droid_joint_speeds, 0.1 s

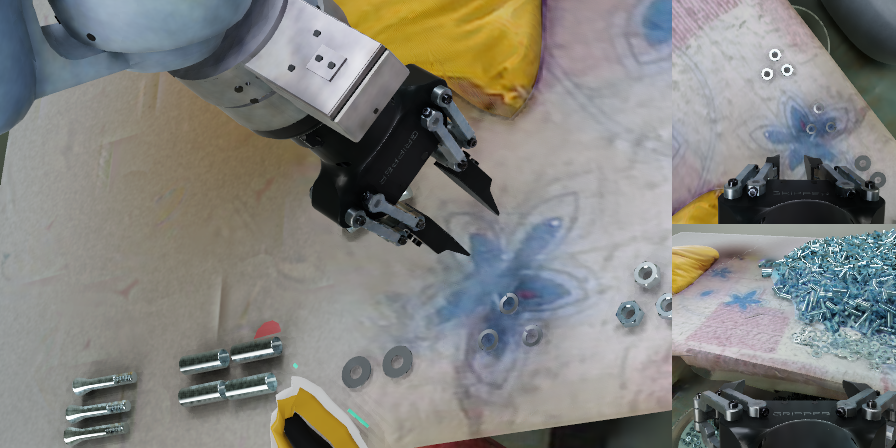R joints -112 77 72 135 20 -33 -39, 297 -330 111, 78 23 -58, 26 -96 -3, 103. L joints 133 68 -73 -84 -28 7 52, 501 123 34, -1 0 -100, -76 65 0, 27. Camera 109 -233 710, 46 49 -74, 4 -84 -54

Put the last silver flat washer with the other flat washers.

[0.00, 0.00, 0.00, 0.00, 0.00, 0.00, 0.00, 0.00, -0.02, -0.20, 0.13, 0.18, 0.26, -0.57, 0.00, 0.73]
